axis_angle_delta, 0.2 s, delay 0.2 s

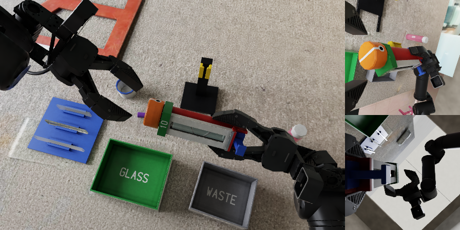R 389 -39 206, 8 100 2, 71 -7 70, 52. L 386 138 252, -13 -78 -61, -96 -5 27, 82. Camera 157 -5 761, 40 10 -91, 25 -97 0

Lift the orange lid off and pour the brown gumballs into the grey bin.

right position: 0.0 0.0 0.0; gripper: 3.8
left position: 0.2 -1.9 -1.3; rotation: -0.39 -0.74 0.55 0.3; gripper: 8.3
